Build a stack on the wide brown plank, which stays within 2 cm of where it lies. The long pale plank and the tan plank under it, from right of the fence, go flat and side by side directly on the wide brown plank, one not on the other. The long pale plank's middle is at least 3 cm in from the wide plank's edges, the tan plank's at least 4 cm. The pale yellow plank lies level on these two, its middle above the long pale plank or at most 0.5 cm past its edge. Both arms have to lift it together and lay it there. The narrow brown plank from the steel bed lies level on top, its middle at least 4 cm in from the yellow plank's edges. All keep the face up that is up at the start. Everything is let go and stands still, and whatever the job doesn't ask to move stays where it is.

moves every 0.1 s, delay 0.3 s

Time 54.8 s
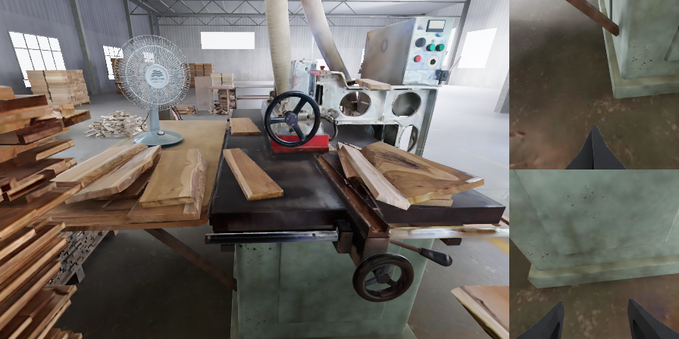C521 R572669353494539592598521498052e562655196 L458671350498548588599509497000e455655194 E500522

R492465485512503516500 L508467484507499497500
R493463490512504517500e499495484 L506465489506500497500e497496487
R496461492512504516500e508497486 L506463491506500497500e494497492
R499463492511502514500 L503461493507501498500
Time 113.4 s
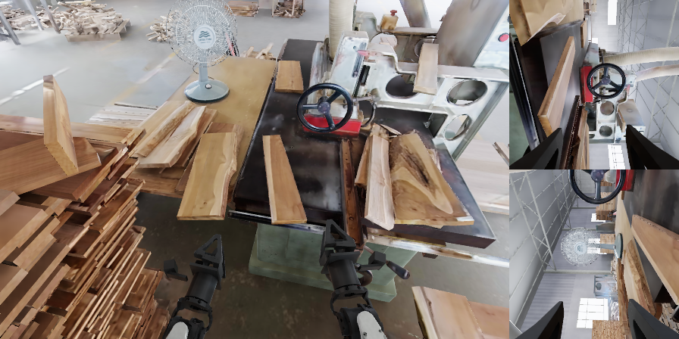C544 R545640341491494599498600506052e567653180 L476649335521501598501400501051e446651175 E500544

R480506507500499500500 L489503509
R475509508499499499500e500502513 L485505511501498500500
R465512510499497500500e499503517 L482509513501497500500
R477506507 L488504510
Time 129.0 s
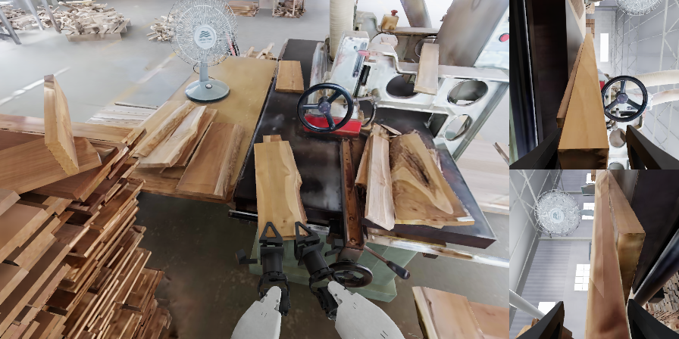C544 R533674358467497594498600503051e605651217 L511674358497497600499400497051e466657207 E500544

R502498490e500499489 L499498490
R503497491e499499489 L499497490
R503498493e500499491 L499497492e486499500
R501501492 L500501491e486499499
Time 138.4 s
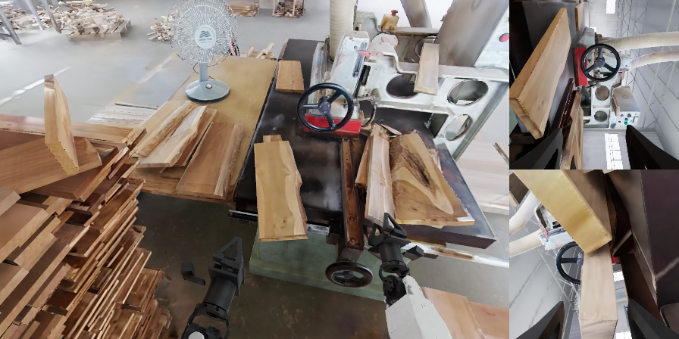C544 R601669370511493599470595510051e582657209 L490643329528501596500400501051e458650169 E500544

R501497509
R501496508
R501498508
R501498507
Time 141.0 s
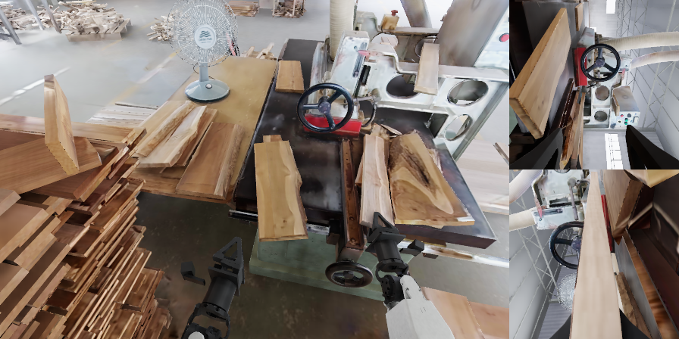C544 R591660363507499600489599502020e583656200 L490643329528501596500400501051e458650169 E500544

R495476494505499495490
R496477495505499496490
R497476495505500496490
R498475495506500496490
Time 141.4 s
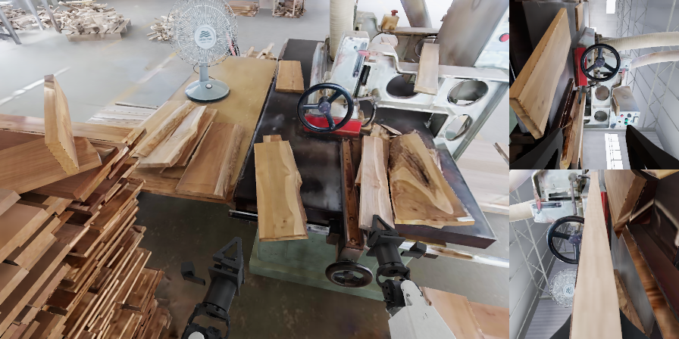C544 R589658360505500600495600500020e585656197 L490643329528501596500400501051e458650169 E500544

R497475496506500496490
R498477498506500497490
R500477500506500498490
R502478501506500498490
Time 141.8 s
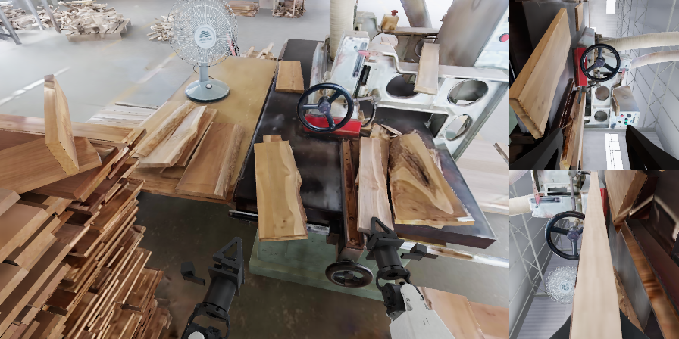C544 R587658358504501600499600499020e586655194 L490643329528501596500400501051e458650169 E500544

R502478501506501498490
R502477502506501499490
R501477502506500499490
R500481502506500499490
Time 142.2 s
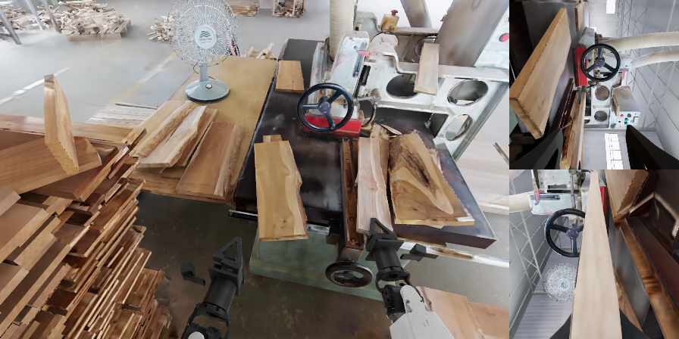C544 R587657357504501600500600499020e586655194 L490643329528501596500400501051e458650169 E500544

R502488501503500499490
R502495501
R501497501
R500498500
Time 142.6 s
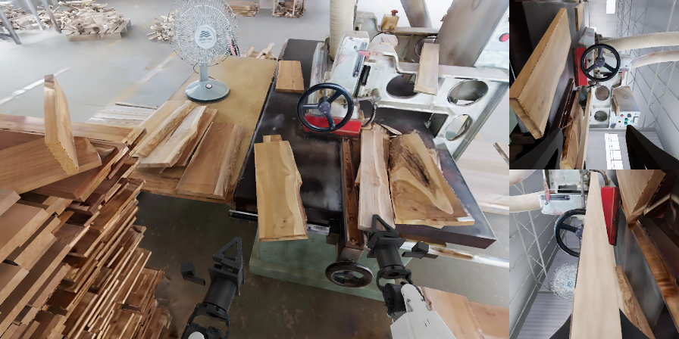C544 R587653357504496600501600504020e586655194 L490643329528501596500400501051e458650169 E500544

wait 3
R486500493500499501490
R473501487499497501490
R465503482498496501490
R461506483498495501490
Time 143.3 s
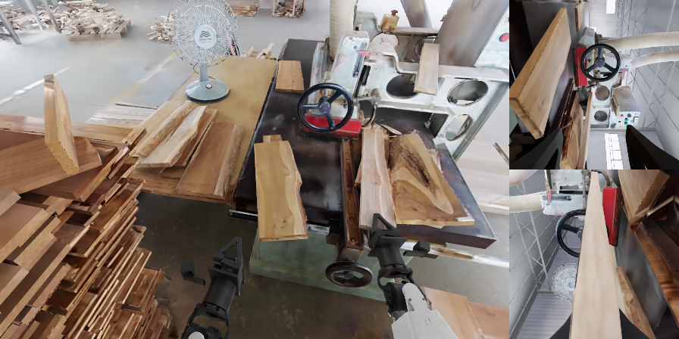C544 R587652357504496600501600504020e586655193 L490643329528501596500400501051e458650169 E500544

R462506486498495501490
R464503488499495500490
R464500489500494500490e486499491
R463499490500493500490e485499492
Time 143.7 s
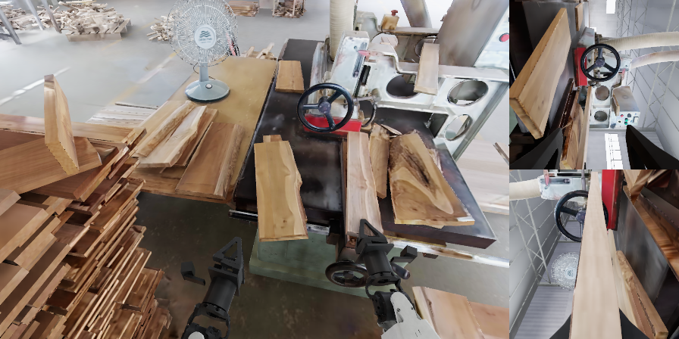C544 R572653351498498600500600502020e584654189 L490643329528501596500400501051e458650169 E500544

R461500491500493501490
R460501491500493501490
R460500491500493501490
R463500491500494501490
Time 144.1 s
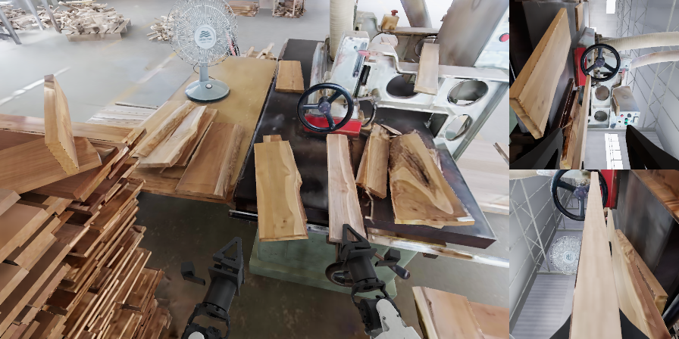C544 R557653348488498599501600503020e580654186 L490643329528501596500400501051e458650169 E500544

R463501493500495501490
R462503495500495500490
R467504497500496501490
R466507500499497501490e480501503
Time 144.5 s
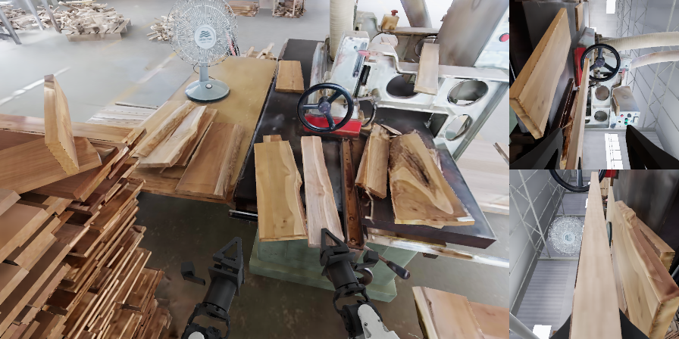C544 R544654345480498598500600502020e578654185 L490643329528501596500400501051e458650169 E500544

R465508503499497501490e476501505
R471507503
R470509505
R471511506
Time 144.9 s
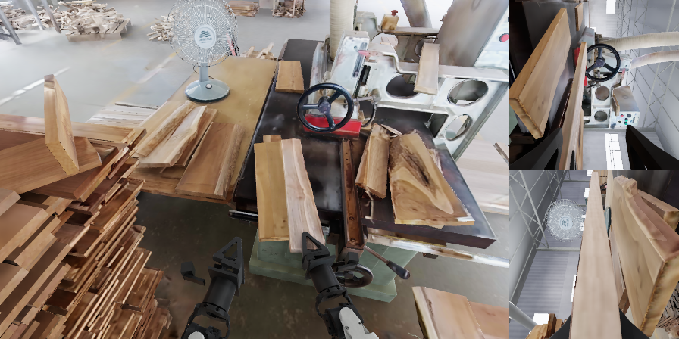C544 R530657344475499597500600501020e572655186 L490643329528501596500400501051e458650169 E500544

R476510507
R482512504
R488512502499500501490
R491512502e502500506
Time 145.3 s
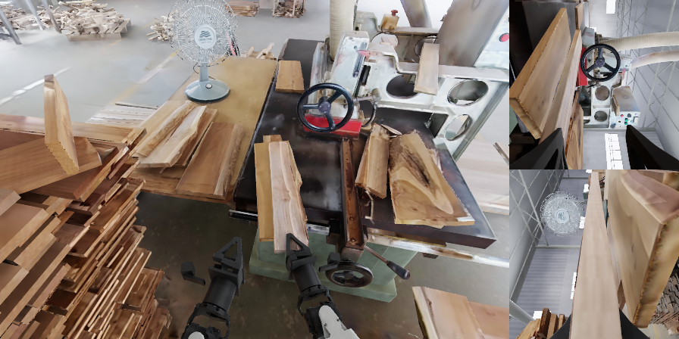C544 R521662346474499596500600501020e567656189 L490643329528501596500400501051e458650169 E500544

R494512501e505500506
R495510500
R498508500
R498506500
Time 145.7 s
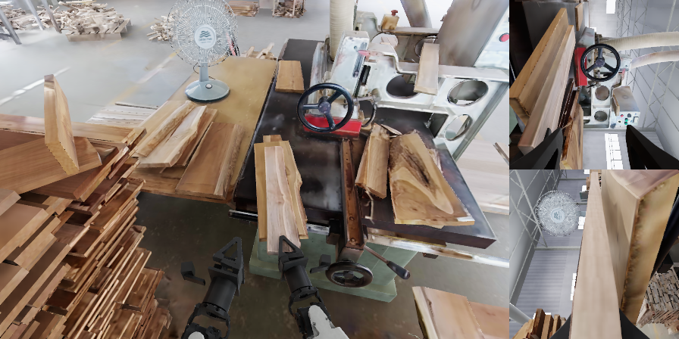C544 R518666347475500597499600499020e566656190 L490643329528501596500400501051e458650169 E500544

R498505500
R498506500
R498508500e505499503
R498508499e505499503
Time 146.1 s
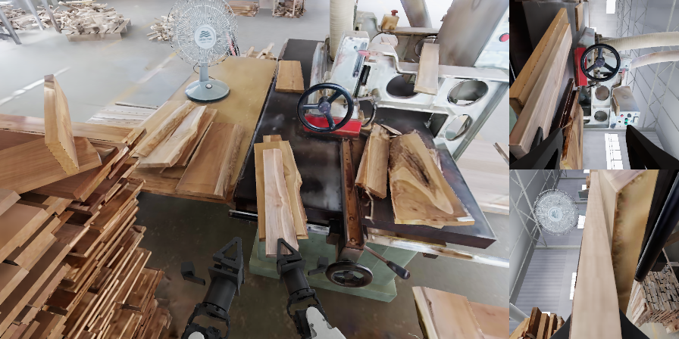C544 R518669347474499597500600500020e567656192 L490643329528501596500400501051e458650169 E500544

R498507499
R498507498
R497507498
R497506498
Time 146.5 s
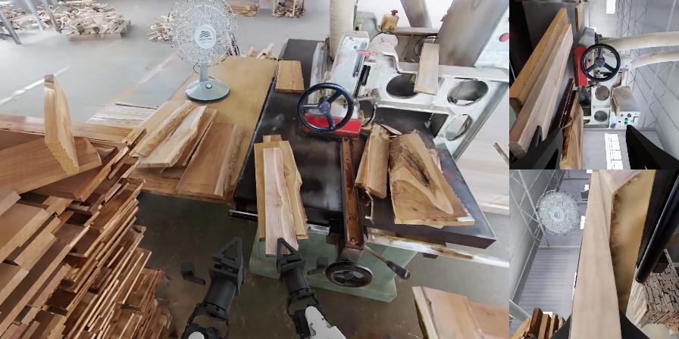C544 R519669347474498597499600502020e568656192 L490643329528501596500400501051e458650169 E500544

R498506498
R498506498
R498505498
R499504499
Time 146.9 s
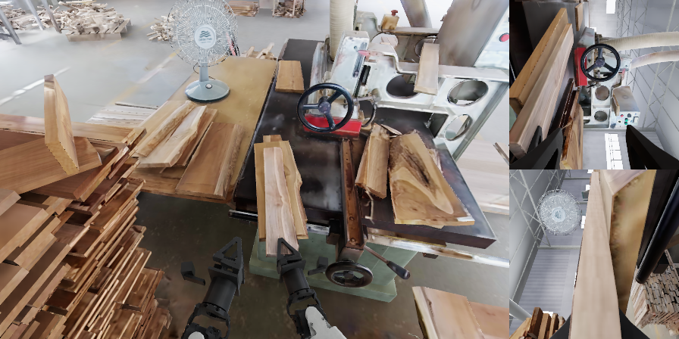C544 R519669347475498597499600502020e568656193 L490643329528501596500400501051e458650169 E500544

R499504499
R499503499
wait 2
R500501499499500500534
R500501499500500500534
R500501500500500499529
R501500500500500499509
hold
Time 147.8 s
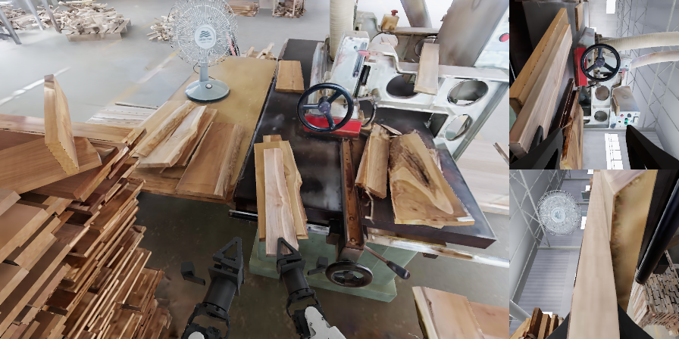C544 R518669347474497597499600502043e568656193 L490643329528501596500400501051e458650169 E500544

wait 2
R502499487
R504499474
R504501464
R504504461
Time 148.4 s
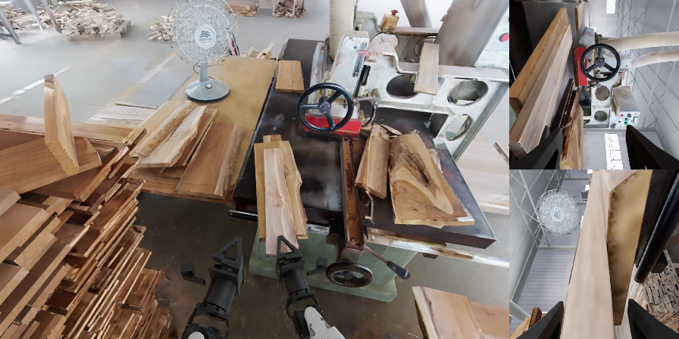C544 R518669345474497597499600502051e569655189 L490643329528501596500400501051e458650169 E500544

R505498464
R506490466
R506471479e502490474
R506457490e499493482
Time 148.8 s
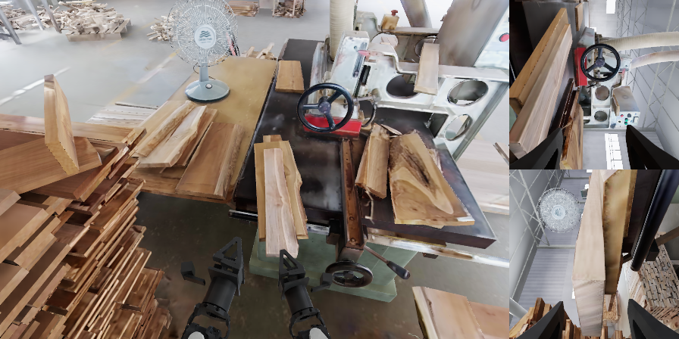C544 R520669332474498597499600502051e571653179 L490643329528501596500400501051e458650169 E500544

R507447497
R506442499
R504465499
R502487499
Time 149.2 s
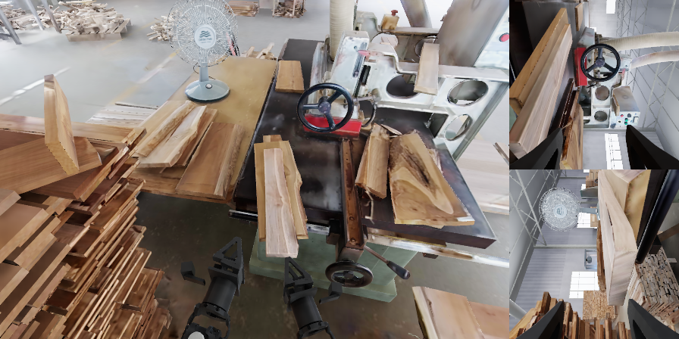C544 R522654327474499597499600501051e573651172 L490643329528501596500400501051e458650169 E500544

R501503499
R501503499
hold
hold
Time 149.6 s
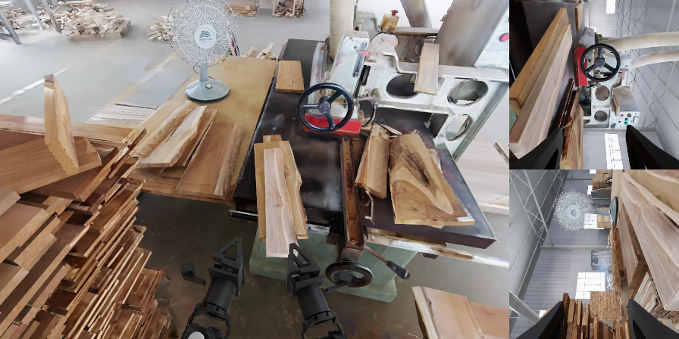C544 R522647327474497597499600503051e573651172 L490643329528501596500400501051e458650169 E500544

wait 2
B504501495
B509502490
B513503486
B517503484
B519504483
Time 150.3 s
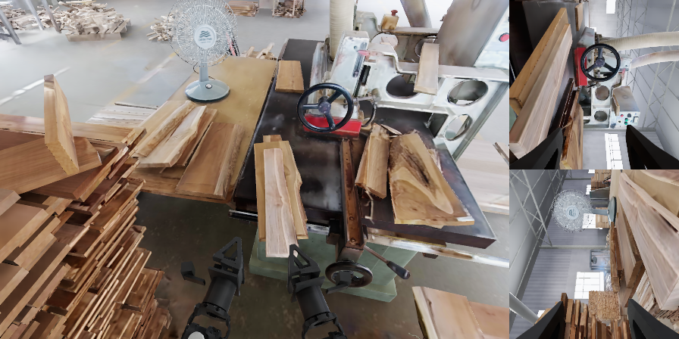C544 R524647328475497597499600502051e572651172 L491643330529501596500400501051e457650171 E500544

B519504483
B520504483
B519505483
B520505483
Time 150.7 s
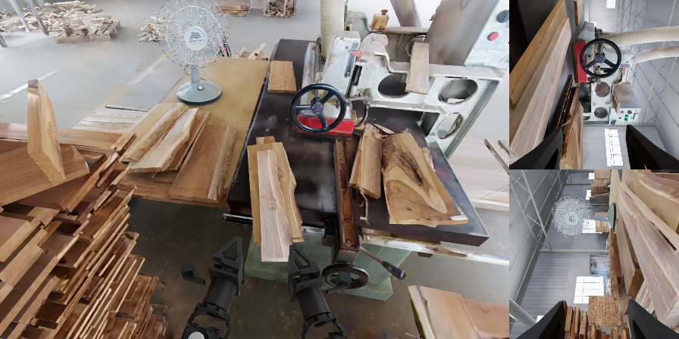C544 R525644331477497597499600502051e572647175 L492640334530501595500400501051e456647175 E500544

B520505483
B520505483
B520504483
B519504483
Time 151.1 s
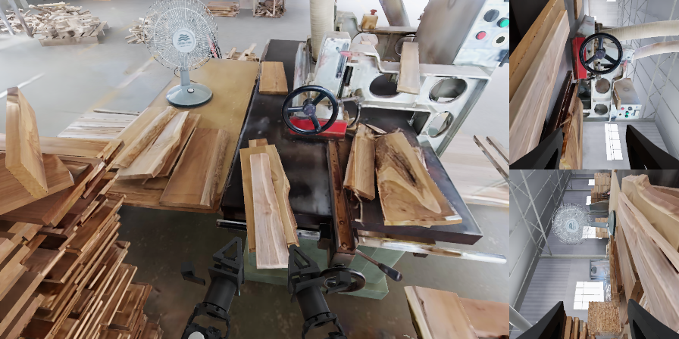C543 R526643332477497597499600502051e573646176 L494638335530501595500400501051e458645176 E500544

B519504483
B519505483
B519505483
B520505483
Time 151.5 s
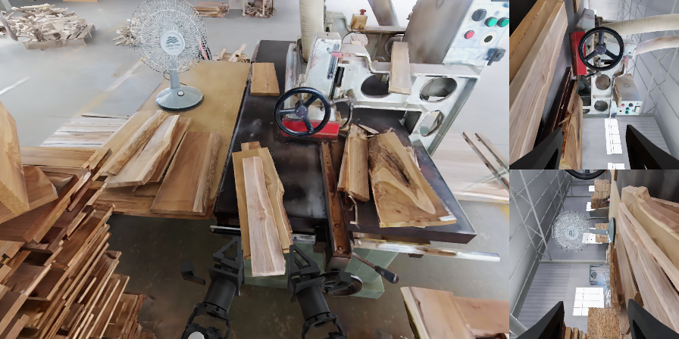C544 R526651331476497597499600502051e574654175 L493647334529501596500400501051e459654174 E500544

B520505483
B520505483
B519505483
B519504483
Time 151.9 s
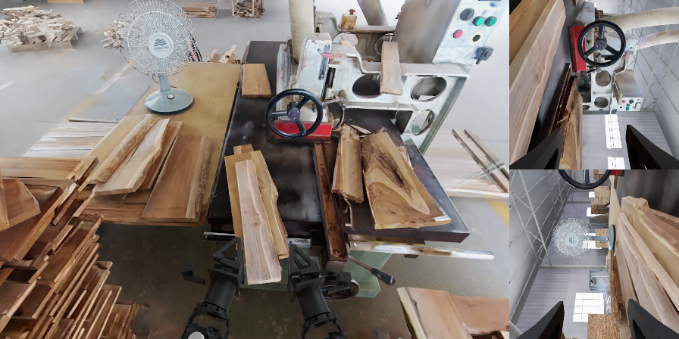C545 R526646329475497597499600502051e576650173 L493642331528501596500400501051e460649172 E500544

B519504483
B519504483
B520505483
B520505483
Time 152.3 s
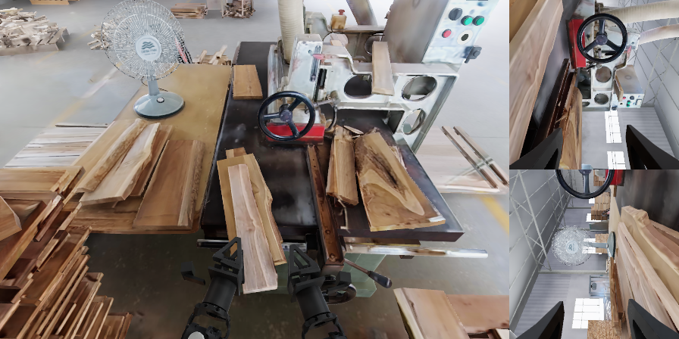C544 R520646327478497597499600502051e565649170 L487642330531501595500400501051e450649172 E500544

B520505483
B519505483
B519505483
B519505483
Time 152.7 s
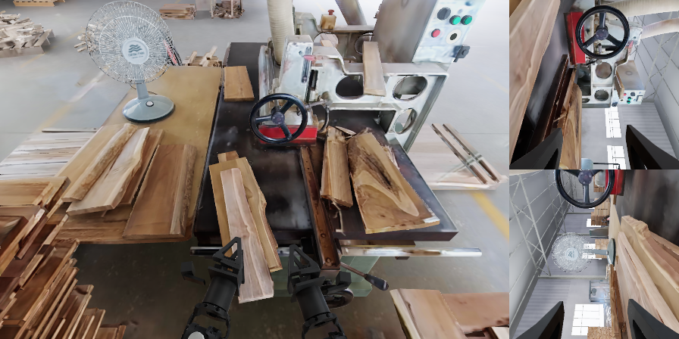C543 R526645330476497597499600502051e574648174 L493641332529501596500400501051e458648173 E500544

B519505483
B520505483
B519505483
B520505483
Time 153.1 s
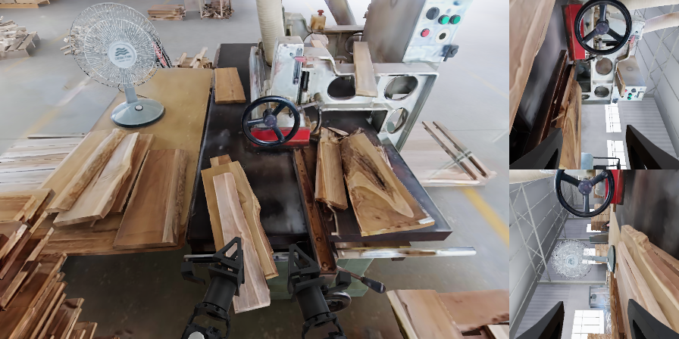C544 R526644336475497597499600502051e574648181 L493640339529501596500400501051e459647179 E500544

B519505483
B519504483
B519504483
B519504483
